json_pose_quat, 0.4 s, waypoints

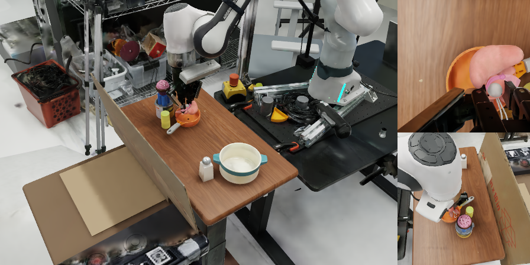R 552 -111 61, -1 14 -99, 98 19 2, 23. Camera 1020 811 854, -37 -66 -66, -88 48 1
{"arm": {"position": [0.552, -0.111, 0.061], "rotation": [0.048, -0.633, -0.771, -0.053], "gripper": 0.023}}

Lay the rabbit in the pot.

{"arm": {"position": [0.542, -0.069, 0.123], "rotation": [0.033, -0.585, -0.809, -0.040], "gripper": 0.000}}
